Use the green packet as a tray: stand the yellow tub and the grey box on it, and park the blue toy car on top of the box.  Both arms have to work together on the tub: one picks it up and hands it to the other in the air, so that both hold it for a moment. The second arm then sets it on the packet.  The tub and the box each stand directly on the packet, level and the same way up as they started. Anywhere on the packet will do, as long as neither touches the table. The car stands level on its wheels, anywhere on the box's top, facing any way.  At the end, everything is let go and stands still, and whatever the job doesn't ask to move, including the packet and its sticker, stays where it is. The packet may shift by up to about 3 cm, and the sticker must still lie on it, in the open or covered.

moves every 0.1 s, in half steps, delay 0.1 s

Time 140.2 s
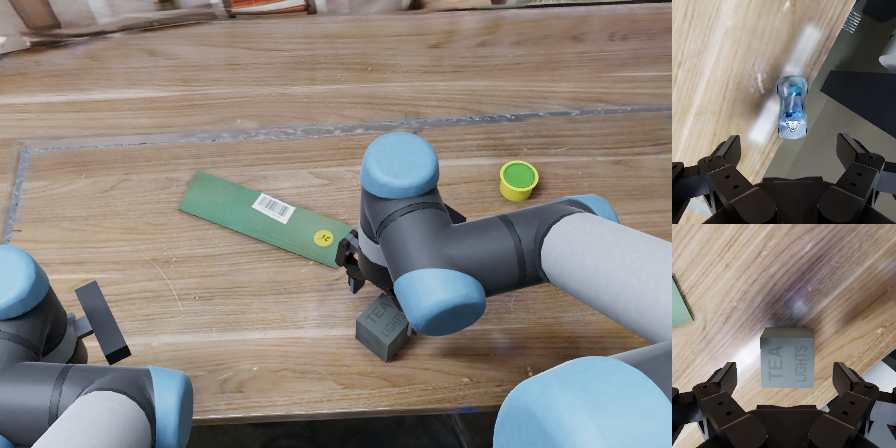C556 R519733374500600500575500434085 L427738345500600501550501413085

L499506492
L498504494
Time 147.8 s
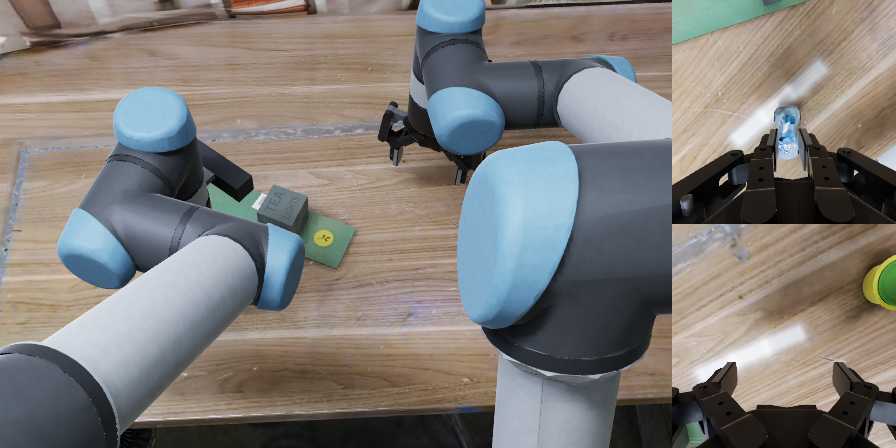C556 R539732429500600499592500461085 L462726386500600500579500439017

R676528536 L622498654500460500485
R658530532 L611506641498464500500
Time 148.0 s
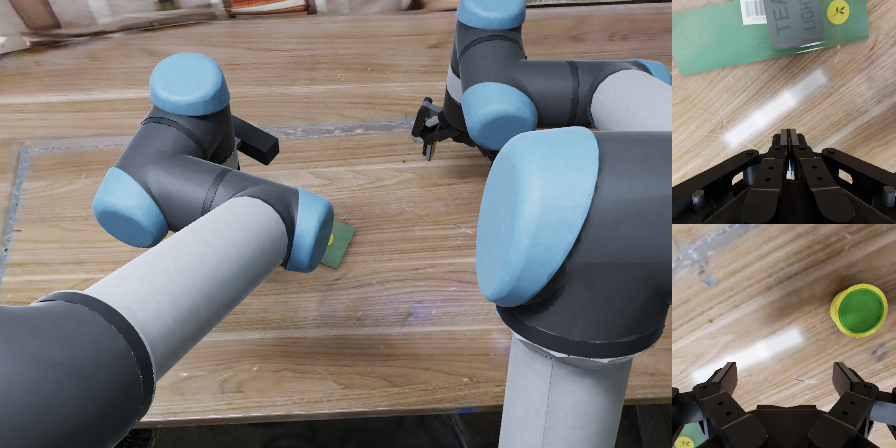C556 R551733432500600500592500461085 L469725396500600500584500446001

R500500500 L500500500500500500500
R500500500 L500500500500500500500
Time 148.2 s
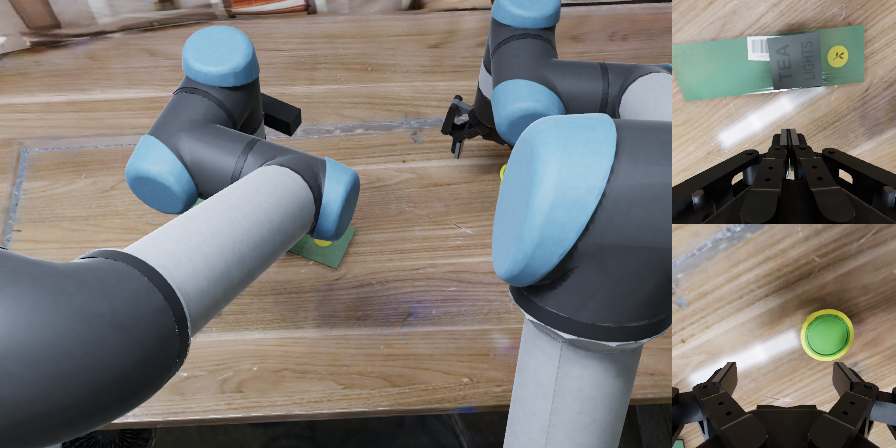C556 R558734433500600500592500461085 L475725403500600500587500451001

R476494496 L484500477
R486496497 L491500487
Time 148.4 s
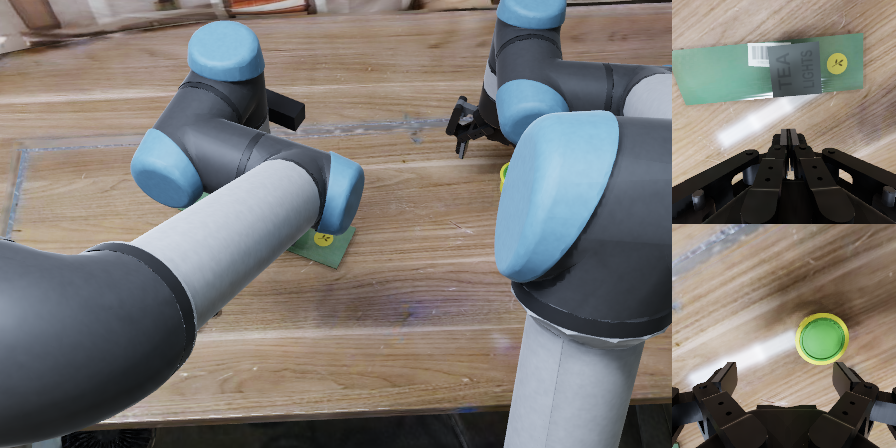C556 R559735433500600500592500461085 L476725405500600500588500452001

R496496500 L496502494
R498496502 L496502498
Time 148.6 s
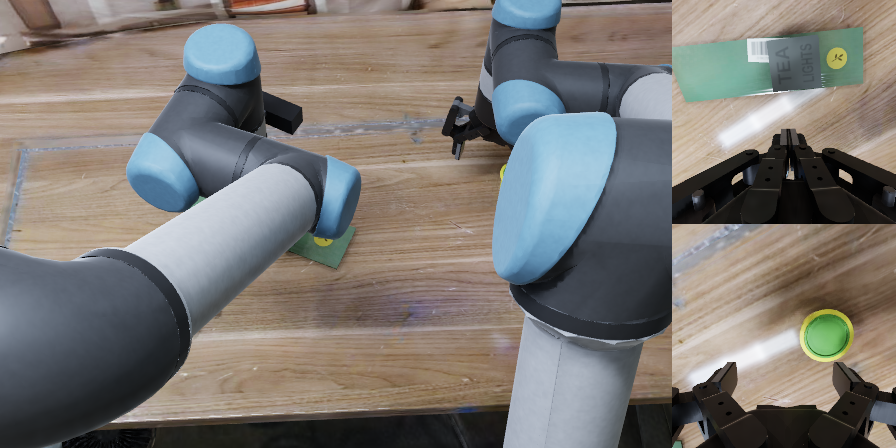C556 R559735433500600499592500461085 L475724404500600500587500451001

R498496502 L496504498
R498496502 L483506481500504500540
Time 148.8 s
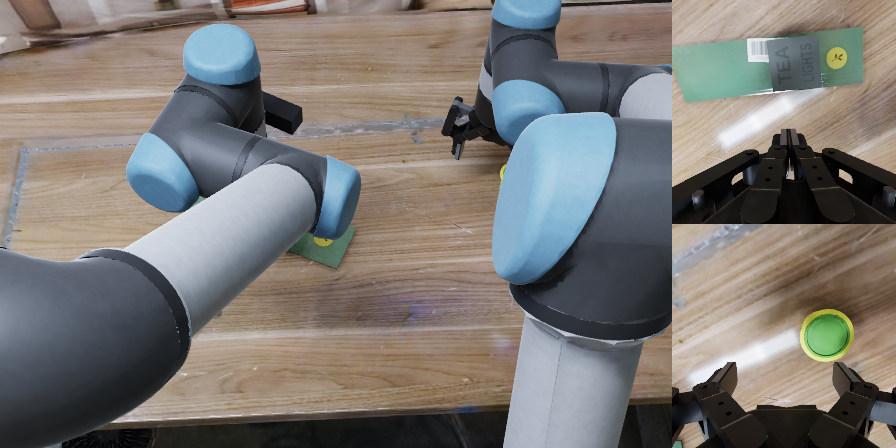C556 R559735433500600499592500461085 L475724404500600500587500451001

R498496500 L471510466500506500540
R500496500 L443518431500514500540
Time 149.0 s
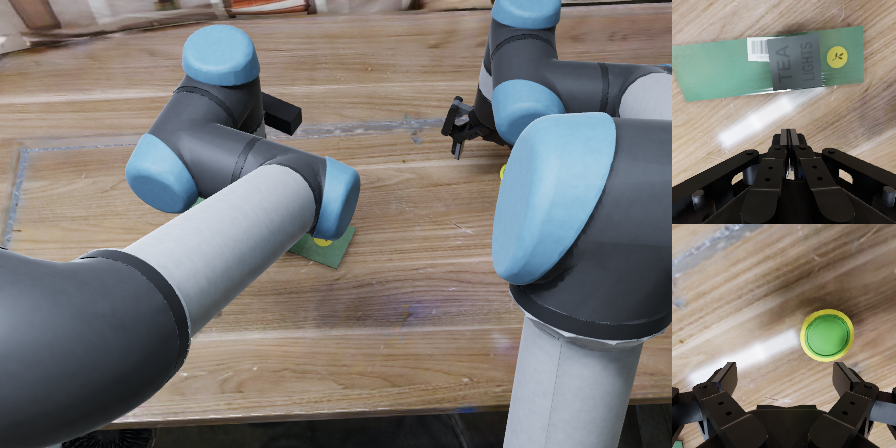C556 R558735433500600499592500461085 L475725403500600500587500451002

L419522403500520500540
L401528384498526500540
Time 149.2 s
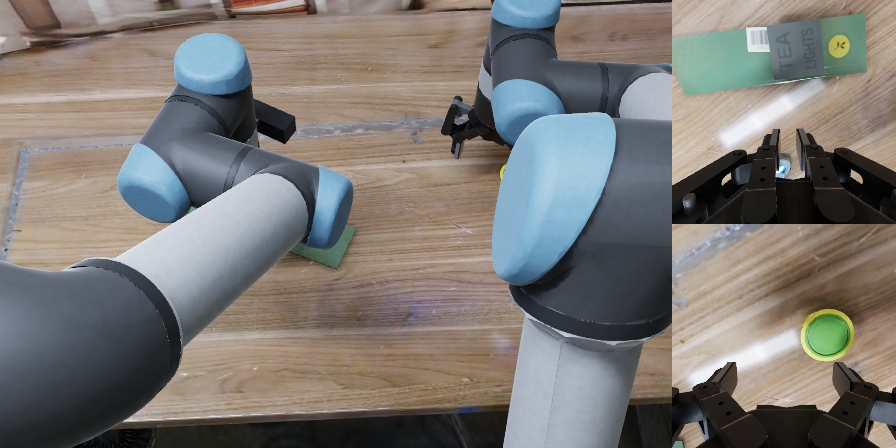C556 R558735433500600500592500461085 L472726400500600500586500449024

L390532371498528500540
L397534378498526502540
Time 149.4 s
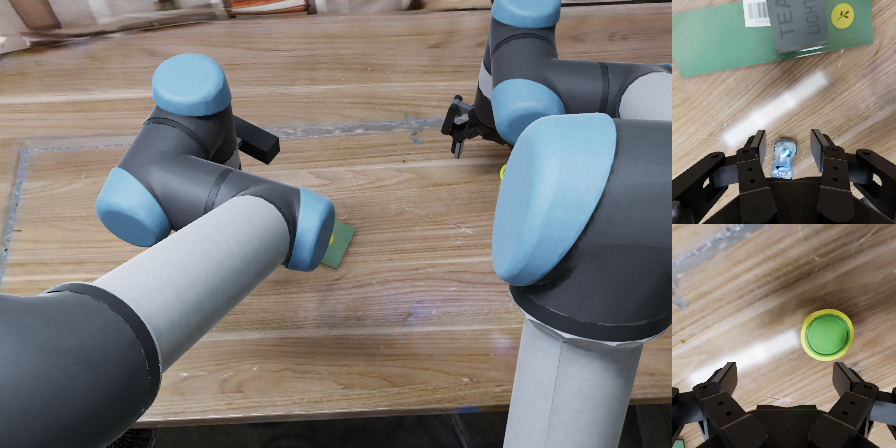C556 R558734433500600500592500461085 L466727393500600500583500445042

L407538386498524500540
L427536410500520500529
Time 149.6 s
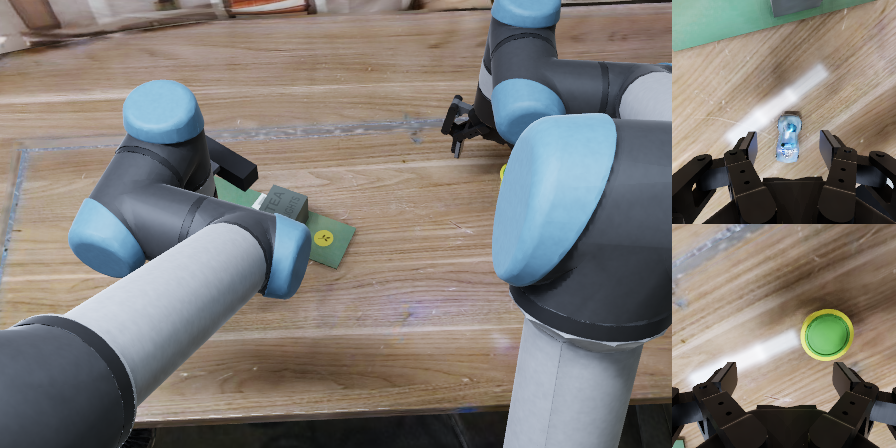C556 R558734433500600500592500461085 L460729386500600500580500440064

L443534431500516500514
L463524455500510500500
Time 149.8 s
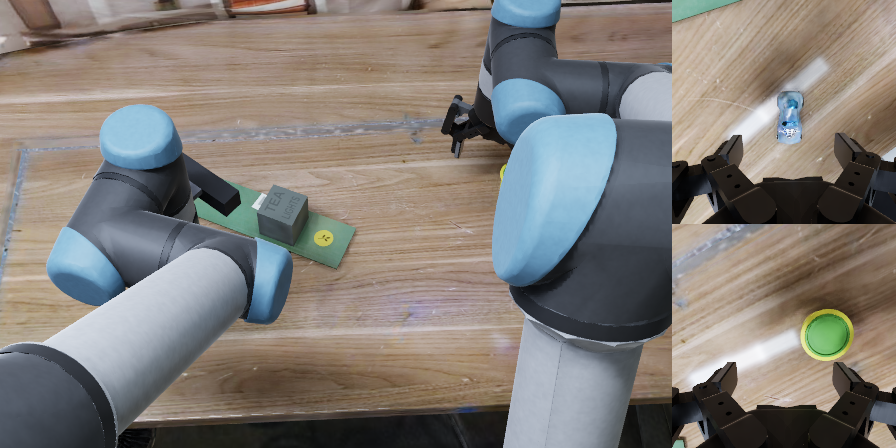C556 R558734433500600500592500461085 L455731380500600500577500436082

L478516472
L489508485
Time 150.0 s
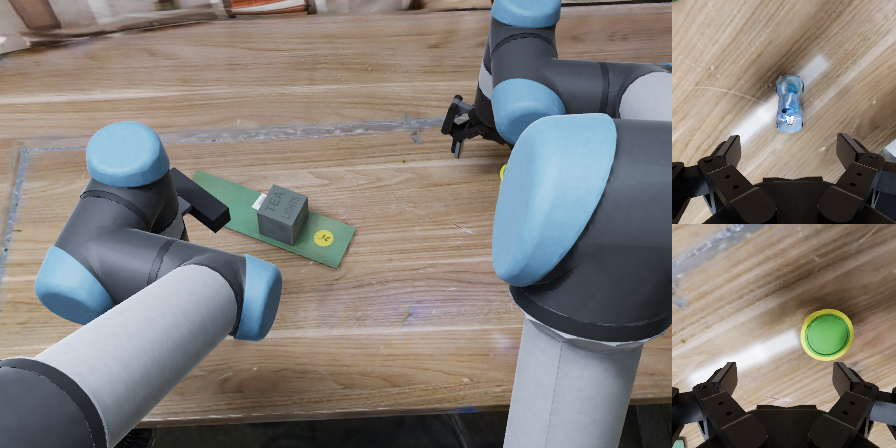C556 R558734433500600500592500461085 L453733377500600500576500435085

L495504492
L496502496
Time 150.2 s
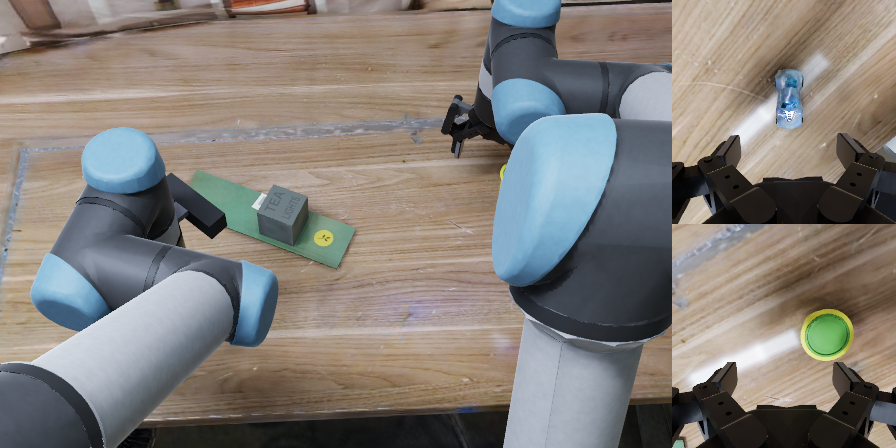C556 R558734433500600500592500461085 L451733376500600500575500434085

hold
hold
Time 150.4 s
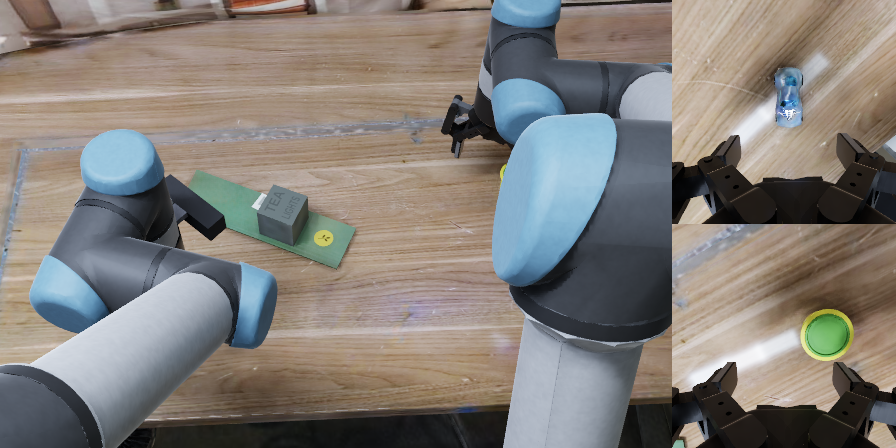C556 R558734433500600500592500461085 L451734375500600500575500434085

hold
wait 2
L513518513500500500471
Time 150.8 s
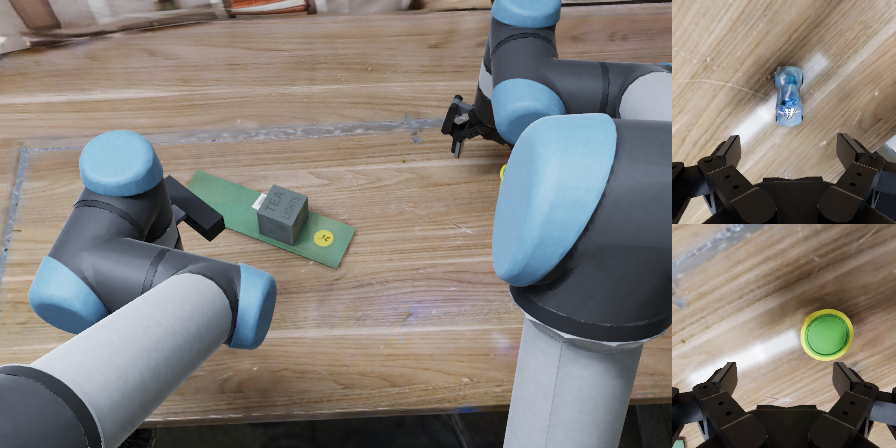C556 R558734433500600500592500461085 L451734375500600500575500434085

L526538526500500500471
L536562533500500500471
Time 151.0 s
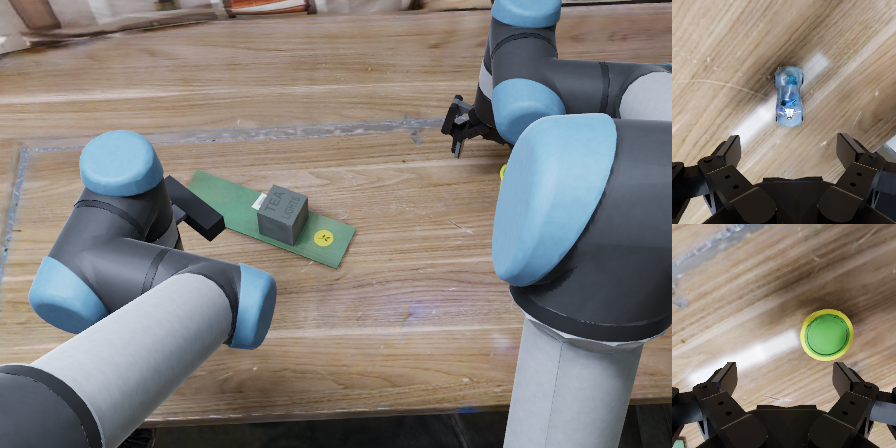C556 R558734433500600500592500461085 L451734375500600500575500434085

L541580537500500500472
L534578531500500500488
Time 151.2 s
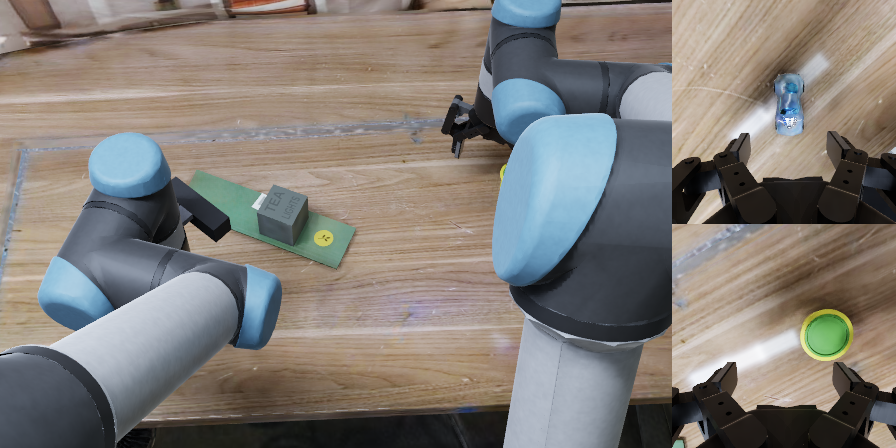C556 R558734433500600500592500461085 L453737377500600500575500434062

L524572522
L515552513
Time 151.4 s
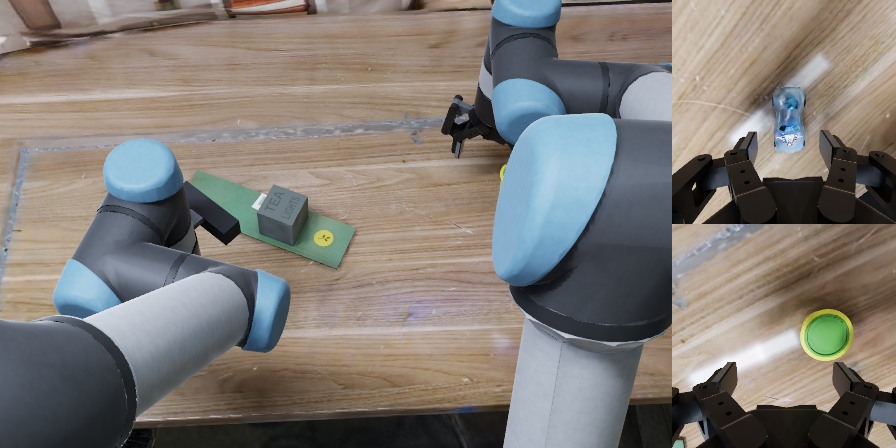C556 R558734433500600500592500461085 L455742379500600500575500434056

L510534507
L506520502
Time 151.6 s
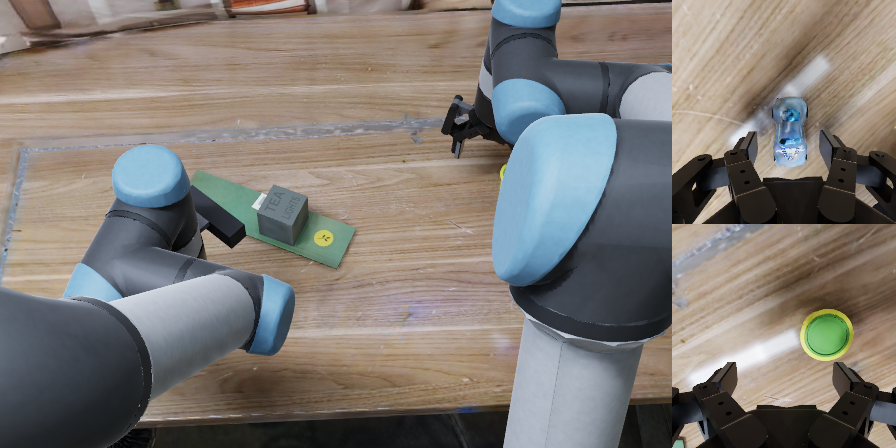C556 R558734433500600500592500461085 L456746380500600500575500434056

L504512500
L504508500
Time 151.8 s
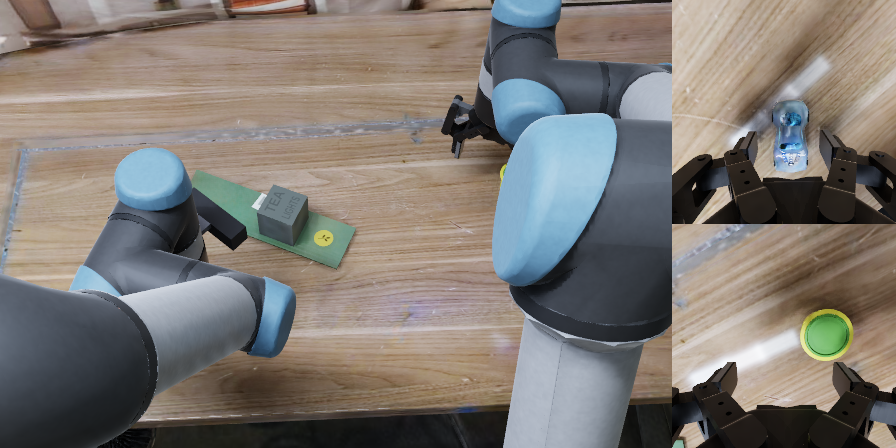C556 R558734433500600500592500461085 L456747380500600500575500434056

L504504498
hold
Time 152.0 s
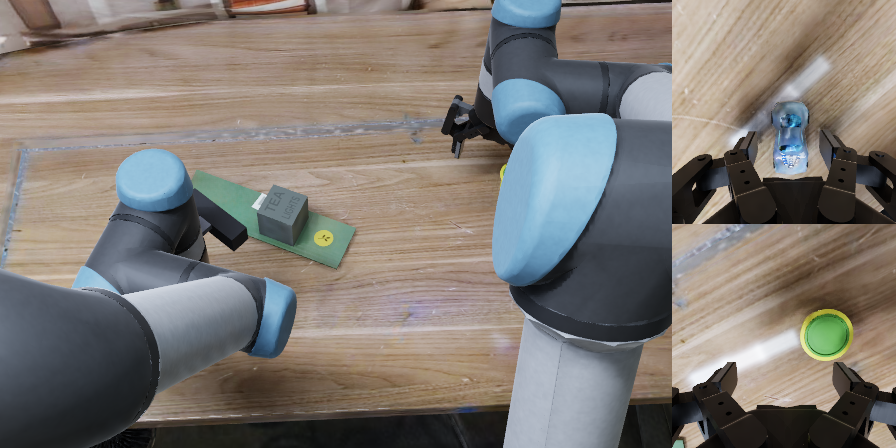C556 R558734433500600500592500461085 L456747381500600500575500434056

hold
hold
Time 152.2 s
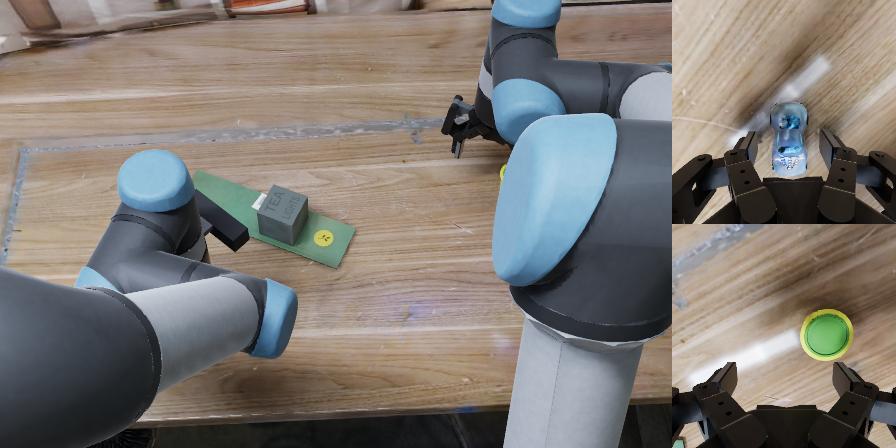C556 R558734433500600500592500461085 L457748380500600500575500434056

hold
L498498500500500500460
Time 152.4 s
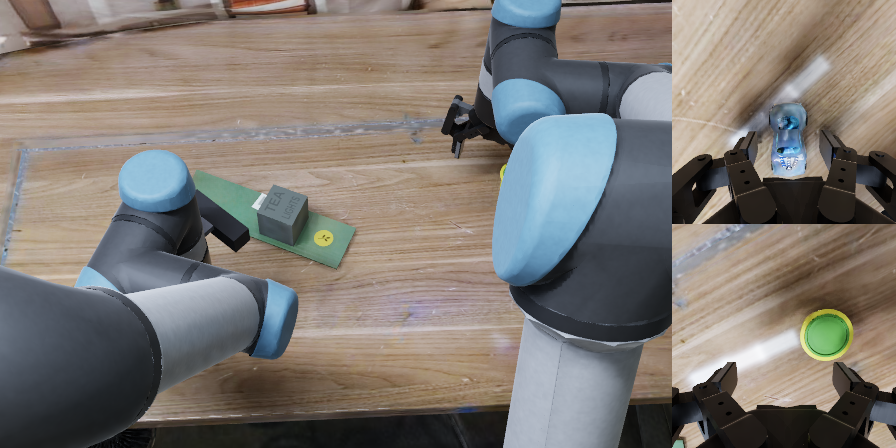C556 R558734433500600500592500461085 L457748380500600500575500434056

L498498500500500500460
L498498500500500500460
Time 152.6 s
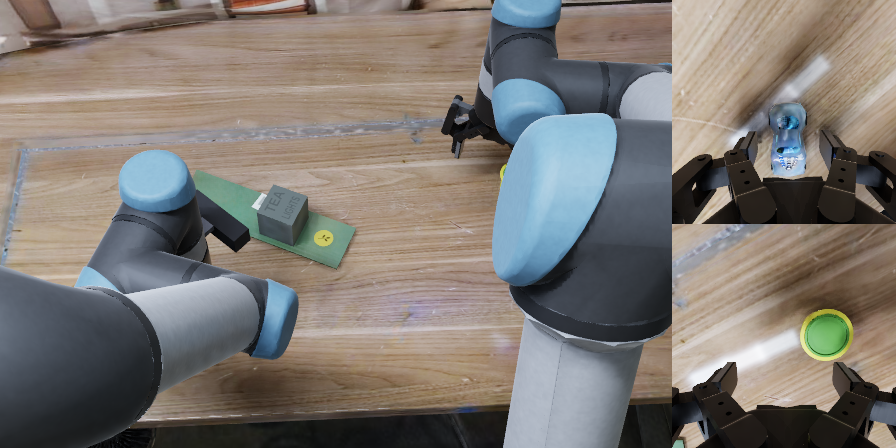C556 R558734433500600500592500461085 L457748380500600499575500434056

L498498500500500500460
L498498502500500500461
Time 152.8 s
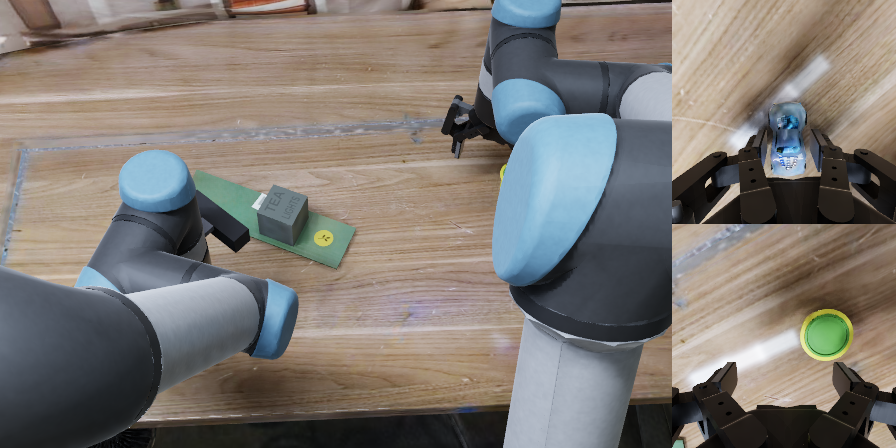C556 R558734433500600500592500461085 L457748380500600499575500434032

L498498502500500500476
L500474502500500500476
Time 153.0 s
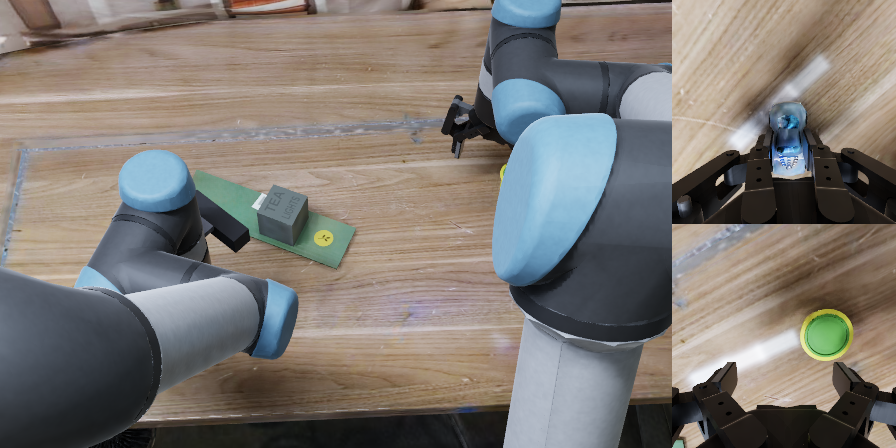C556 R558734433500600500592500461085 L457748380500600499575500434025

L500448502502500500476
L520418528502494500490
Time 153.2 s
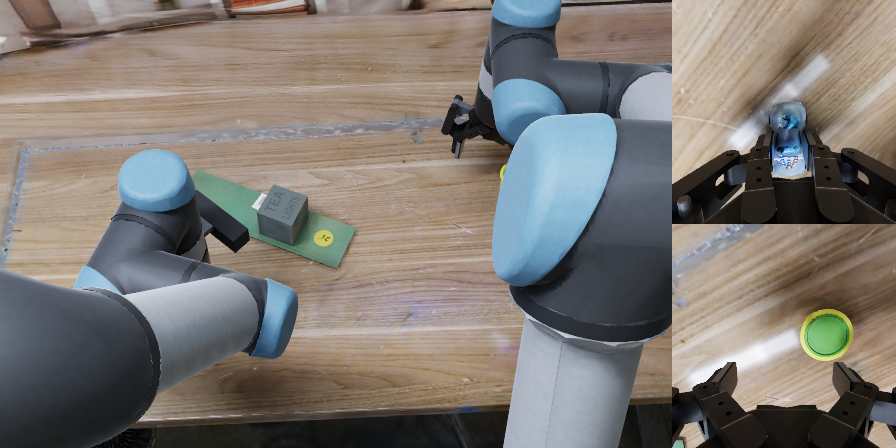C556 R558734433500600500592500461085 L456747380500600499575500434025

L540394551502488500490
R512500503 L571396590500478500490
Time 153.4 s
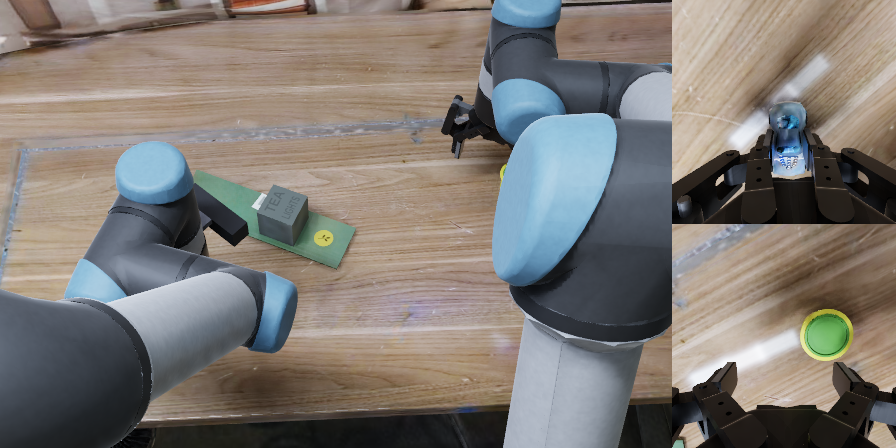C556 R558734433500600500592500461085 L457743381500600499575500434025

R522500506 L597406620500470500490
R543502509 L613420641500464500490
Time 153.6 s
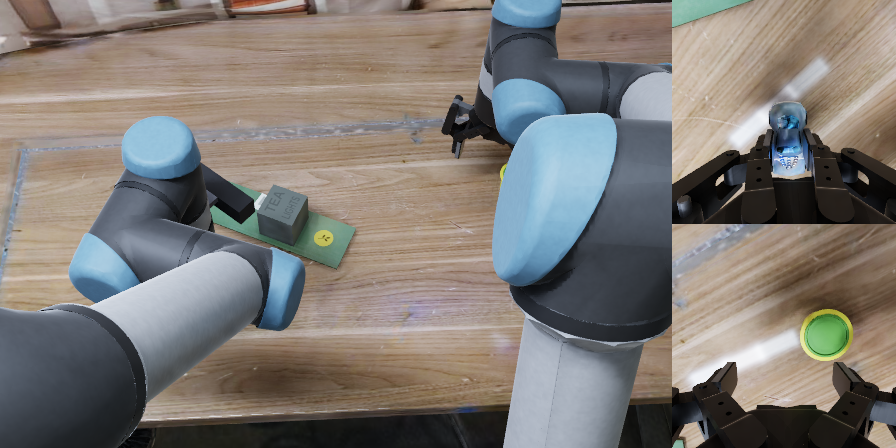C556 R559734433500600500592500461085 L460736385500600499578500437025

R559504513 L625436652500460500490
R563510515 L621456646500462500490
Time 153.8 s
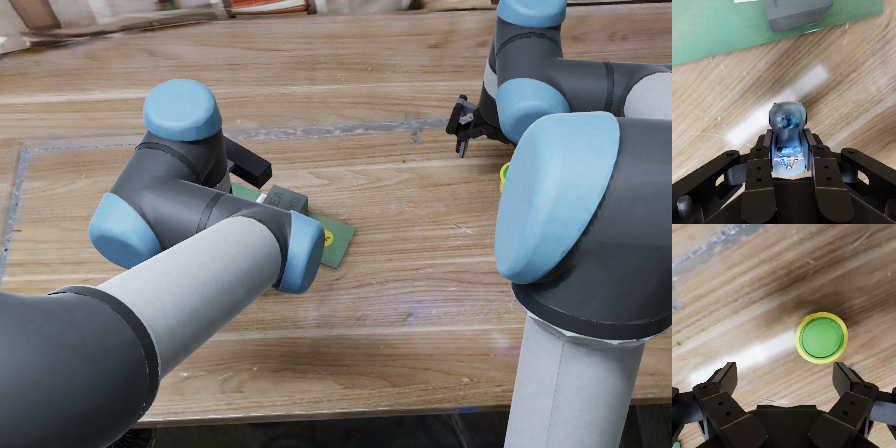C556 R561734434500600500592500461085 L466731393500600499582500443025

R563514515 L614474635500464500490
R551518512 L594488610500470500490
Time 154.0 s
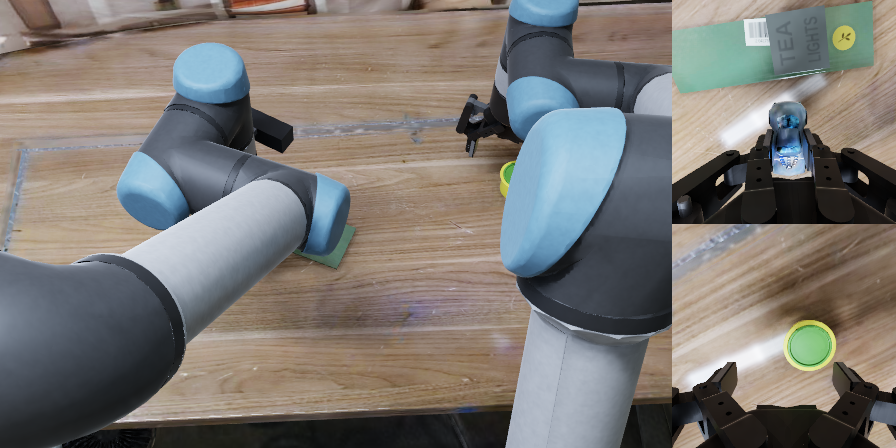C556 R565735434500600500592500461085 L473728402500600499587500450025

R539520511 L575500588500476500490
R525516508 L552504558500484500490
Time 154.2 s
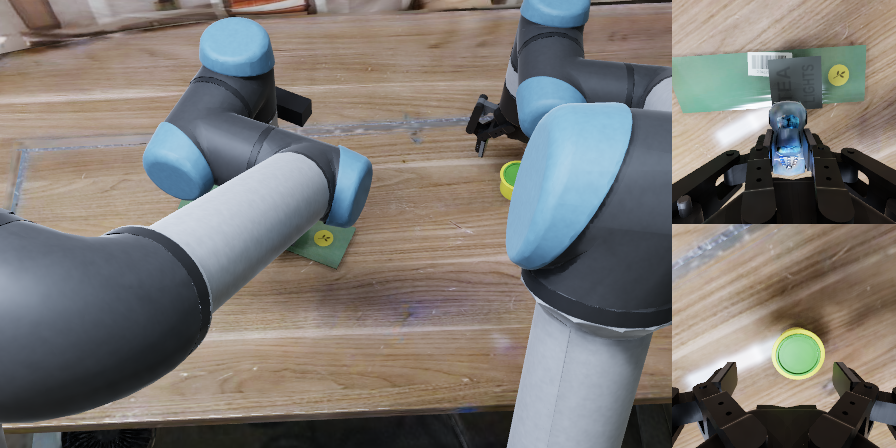C556 R568736435500600500592500461085 L479727409500600499590500456025

R514512505 L533504537500492500490
R508508503 L521504520
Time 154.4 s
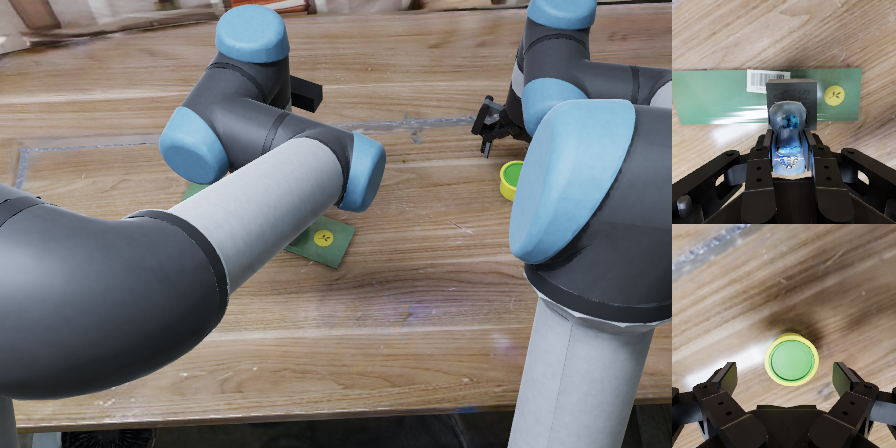C556 R570737435500600500592500461085 L482727414500600499591500460025

R504504502 L511504509
L508504505
